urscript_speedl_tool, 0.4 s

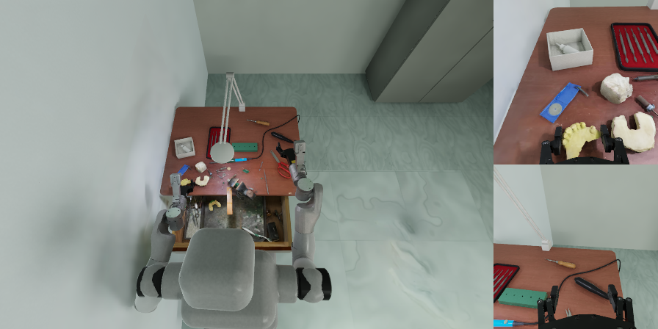R 182 922 536, -14 25 96, 99 0 15, 70. L -320 1105 419, -5 53 85, 100 1 6, 55. Camera 1140, -1 90 43, 100 1 0

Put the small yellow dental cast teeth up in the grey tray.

speedl(in_tool([0.000, 0.000, 0.000, 0.00, 0.00, 0.00]), a=5) # right
rq_move(0) # right
speedl(in_tool([-0.020, 0.030, -0.060, 0.03, 0.06, -0.03]), a=5) # left
rq_move(200) # left
